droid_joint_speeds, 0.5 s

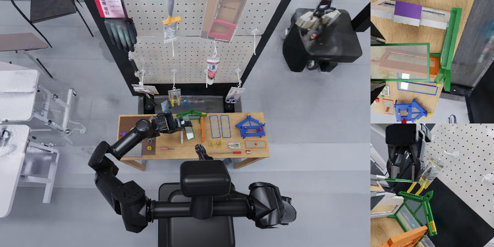R joints 9 -40 68 -118 -52 -44 -28, 290 -34 248, 92 37 -14, 13 -62 -77, 16. L joints -43 43 -58 -103 145 27 53, 415 30 247, 15 -59 -79, 17 -77 61, 51. Camera 63 48 1354, 32 -1 -95, -3 -100 0

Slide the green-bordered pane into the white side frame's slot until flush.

[-0.05, 0.04, -0.01, 0.03, -0.04, 0.03, 0.01, 0.85, -0.02, -0.06, -0.03, 0.05, -0.06, 0.08, -0.06, 0.90]
